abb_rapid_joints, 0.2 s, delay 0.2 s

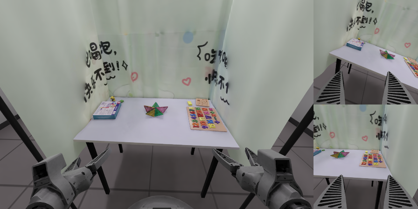R joints -142 4 9 -167 4 -24 6, 220 -263 180, 94 -1 -34, 0 -100 2, 119. L joints 141 -18 -10 -168 -17 31 -11, 211 271 165, 93 2 -38, 14 -95 29, 119. Base. Camera -120 24 584, 87 0 -50, 0 -100 0
T_ROB_R: MoveAbsJ [-142.3,3.8,9.1,-166.8,4.5,-24.3,6.3], vmax, fine, tool0;
T_ROB_R: g_MoveTo 119.1;
T_ROB_L: MoveAbsJ [141.0,-18.0,-10.5,-167.6,-17.0,31.4,-10.6], vmax, fine, tool0;
T_ROB_L: g_MoveTo 119.2;
Set_base [0.0,0.0,0.0];

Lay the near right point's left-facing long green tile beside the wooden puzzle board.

Set_base [19.6,6.2,-0.1];
